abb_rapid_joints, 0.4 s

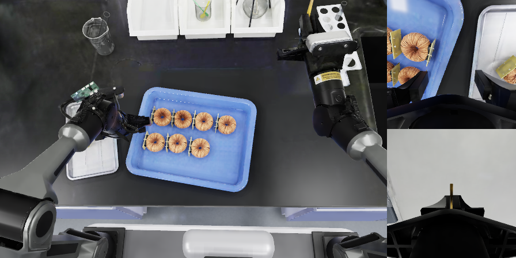R joints 17 88 -48 15 -40 -10, 454 -196 318, 99 12 8, -12 99 2, 4. L joints -12 91 -51 5 45 -26, 300 249 82, 20 3 -98, -17 99 -1, 73. Camera 2 4 856, 36 7 -93, 2 -100 -7
T_ROB_R: MoveAbsJ [17.2,88.1,-48.3,15.3,-40.3,-10.0], vmax, fine, tool0;
T_ROB_R: g_MoveTo 3.7;
T_ROB_L: MoveAbsJ [-12.5,90.7,-51.4,5.2,44.9,-25.6], vmax, fine, tool0;
T_ROB_L: g_MoveTo 73.0;

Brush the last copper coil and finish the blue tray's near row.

T_ROB_R: MoveAbsJ [17.5,88.2,-48.3,15.4,-40.2,-9.8], vmax, fine, tool0;
T_ROB_R: g_MoveTo 0.0;
T_ROB_L: MoveAbsJ [-6.4,91.6,-52.3,8.8,47.5,-41.2], vmax, fine, tool0;
T_ROB_L: g_MoveTo 74.0;
